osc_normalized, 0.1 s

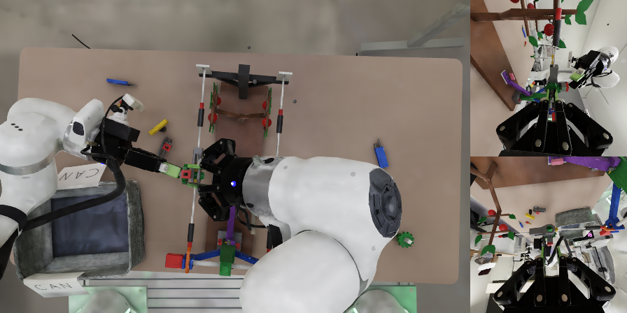R 434 77 274, 6 68 -73, -100 9 1, 30. L 440 128 209, -36 -93 4, 0 4 100, 10. Camera 455 -8 852, 2 2 -100, -1 -100 -2

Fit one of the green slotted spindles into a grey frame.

[0.001, -0.002, -0.003, 0.000, 0.000, 0.000, 0.32, -0.001, -0.014, -0.001, 0.000, 0.000, 0.000, 1.00]
